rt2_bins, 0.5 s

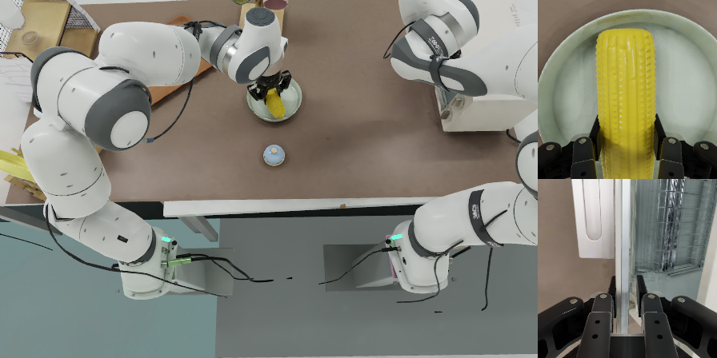R 433 -457 163, -1 -49 -87, 0 -87 49, 20. L 454 19 32, 1 -7 -100, 36 -93 7, 46. Camera -185 24 994, 35 1 -94, -2 -100 -2

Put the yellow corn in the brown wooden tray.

0 128 107 141 142 127 129 196 127 128 138 128 128 128 235
